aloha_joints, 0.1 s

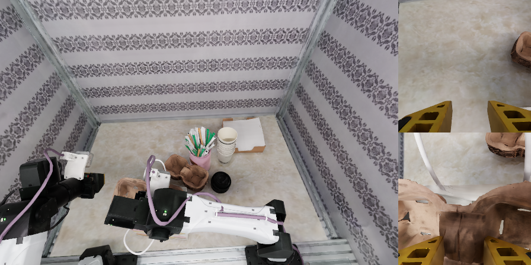R joints 83 110 122 -76 29 85, 141 111 284, 54 31 -78, -6 -91 -40, 30. L joints 5 49 71 -67 11 10, 222 296 297, 70 -10 -71, -14 -99 0, 30. Camera -65 -38 849, 63 -2 -77, -5 -100 -2
[0.096, 0.860, 1.236, -1.175, 0.184, 0.169, 0.33, 1.440, 1.920, 2.125, -1.329, 0.512, 1.482, 0.32]

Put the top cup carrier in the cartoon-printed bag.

[0.096, 0.860, 1.236, -1.175, 0.184, 0.169, 0.33, 1.440, 1.828, 1.986, -1.216, 0.515, 1.491, 0.28]
